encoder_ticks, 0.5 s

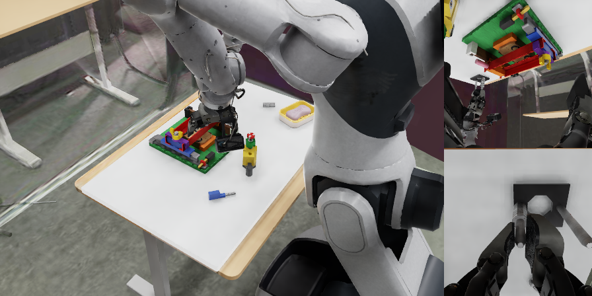R joints 6 -67 -55 -53 49 12 30, 553 -296 79, 25 0 -97, 1 -100 0, 10. L joints -37 -64 63 -130 142 -29 0, 308 124 202, 28 -23 -93, 63 78 -1, 108. Camera -219 846 883, 43 -64 -64, -83 -56 0
2112,1291,1422,1444,2605,2181,2391,10,1628,1324,2763,566,3664,1721,2045,108

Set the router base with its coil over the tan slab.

2217,1296,1442,1277,2627,2299,2370,0,1628,1324,2763,566,3664,1721,2045,109
